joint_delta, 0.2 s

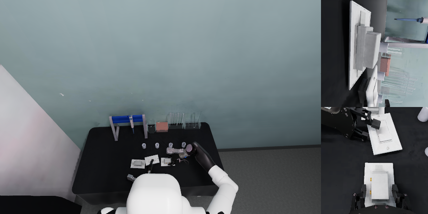R joints 48 37 -62 -72 16 14 60, 442 -72 38, -2 64 -77, 100 3 0, 54. L joints 15 9 31 -95 -101 -19 -5, 418 68 44, 95 -18 -25, 26 7 96, 37. Camera -57 -2 1265, 67 1 -75, 1 -100 0

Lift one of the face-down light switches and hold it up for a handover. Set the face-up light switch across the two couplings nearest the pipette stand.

R501502499500503501497458 L492500497507496503501463
